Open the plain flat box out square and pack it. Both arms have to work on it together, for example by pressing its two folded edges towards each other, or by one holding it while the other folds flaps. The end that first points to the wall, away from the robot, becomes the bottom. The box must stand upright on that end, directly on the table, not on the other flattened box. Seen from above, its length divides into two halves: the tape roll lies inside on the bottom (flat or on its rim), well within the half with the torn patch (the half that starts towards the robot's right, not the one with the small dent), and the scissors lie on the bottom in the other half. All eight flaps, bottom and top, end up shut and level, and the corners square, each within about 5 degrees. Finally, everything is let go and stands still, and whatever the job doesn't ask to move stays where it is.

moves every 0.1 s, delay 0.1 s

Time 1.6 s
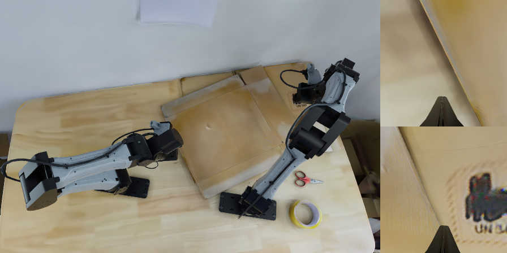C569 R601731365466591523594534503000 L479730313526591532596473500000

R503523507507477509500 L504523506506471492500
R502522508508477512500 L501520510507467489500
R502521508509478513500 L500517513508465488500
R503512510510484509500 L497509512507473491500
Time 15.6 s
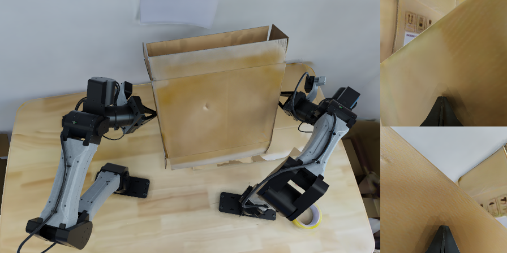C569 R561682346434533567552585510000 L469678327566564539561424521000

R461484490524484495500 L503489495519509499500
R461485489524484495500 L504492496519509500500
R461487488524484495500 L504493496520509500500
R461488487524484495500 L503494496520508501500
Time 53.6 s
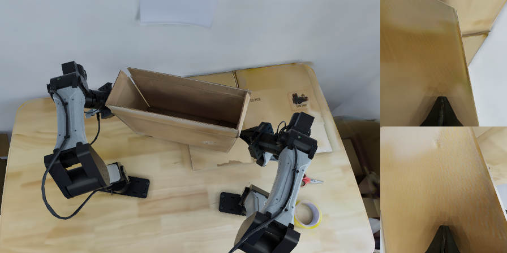C569 R534698319436560549433489426000 L447696344565572524484481597000

R478509494504494513500 L524506487498502489500
R479506505505492512500 L526503497498502489500
R480504515506491512500 L529500508498503489500
R479499511503491513500 L528496505497503489500
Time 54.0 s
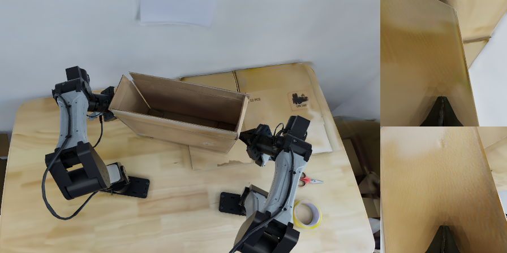C569 R535703323438559552435498424000 L448701347565571527483478596000

R477498500499492515500 L527496496495503489500
R476497494498493515500 L526492491496504490500
R485497492494496518500 L517492492496505490500
R492496490491499520500 L510492493496505490500
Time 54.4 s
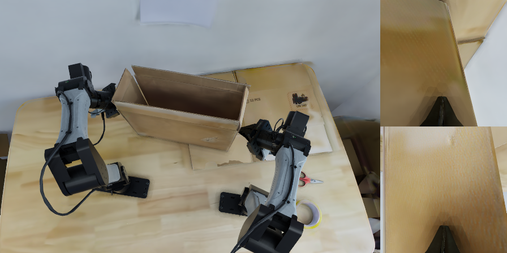C569 R535703325437558552435496425000 L448701349566570527481480596000

R497495491491500520500 L504491494497505491500
R500494499497499513500 L505490496500505492500
R504495501501499507500 L502489500503504495500
R507495501503499503500 L499489502504504496500
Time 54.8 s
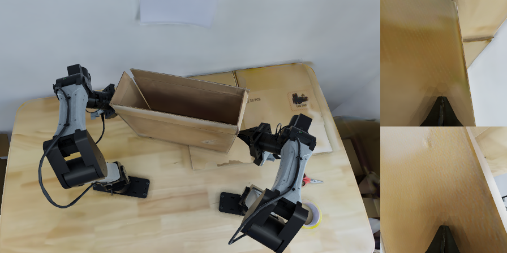C569 R535702322428552546436477426000 L448702347570568521483487598000

R509497501502499502500 L496489503504503497500
R511499501 L494491504504502498500
R511501501 L493491504504502499500
R511502501 L493491504503502500500
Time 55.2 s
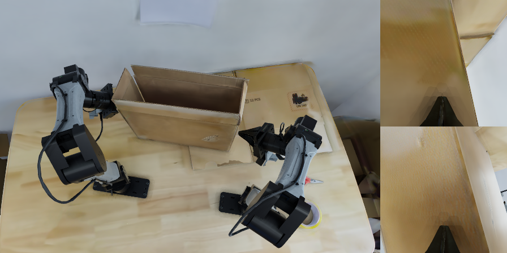C569 R537701322427550547436477426000 L446701348572566521484487598000

R510502500 L493491504503502500500
R507502500 L496492503503502500500
R505502501 L498493502503501500500
R503502501 L500494501
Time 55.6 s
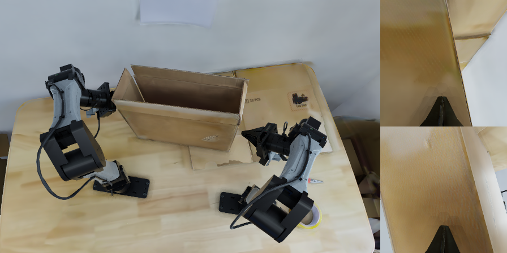C569 R539701321427550547437479425000 L444701348572566521484486598000

R503502500 L501493501
R503502500 L501493501
R503503500 L501493501
R502502501 L501494500
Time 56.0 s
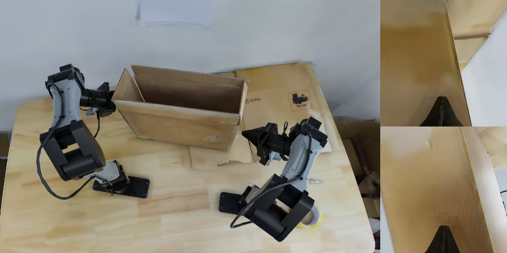C569 R539701322427550547437478425000 L444700348572566521484486598000

L501495500
L501497500
L500497500
L500498500
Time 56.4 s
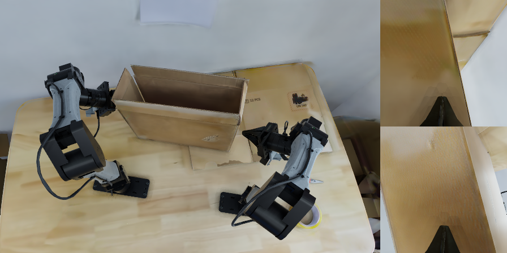C569 R539701322427550547437478425000 L444699349573565521485485598000

hold
hold
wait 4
R502499511496496500500 L499504489504501499500
R504498522493492500500 L497509479508502498500
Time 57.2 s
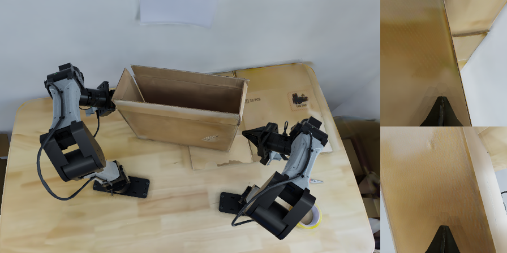C569 R540701323427550546437477425000 L444699348573565523485483597000

R505499530491490500500 L497515469509502497500
R503500529491491499500 L498518467508502497500
R501501519493494499500 L500514476505503498500
R500501516494496500500 L501513479504503499500
